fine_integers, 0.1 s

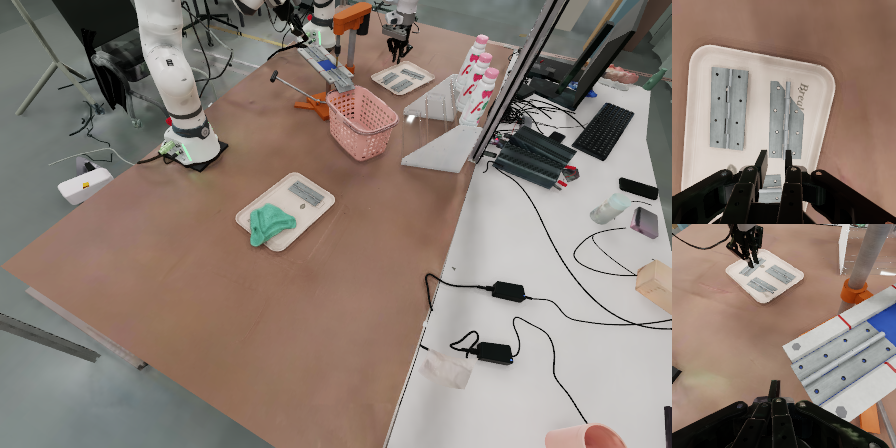R 117 111 227, 51 33 -80, 46 -89 -8, 0. L 468 416 93, 0 0 -100, -98 20 0, 22. Camera 845 -1154 858, -22 54 -81, 90 44 5
11681,11112,22710,-27122,-6222,-8819,23,46811,41649,9324,-19801,24358,33,2227

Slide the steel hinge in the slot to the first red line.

11111,11347,22039,-25954,-8147,-9804,3,46824,41693,7982,-19390,24702,49,2216
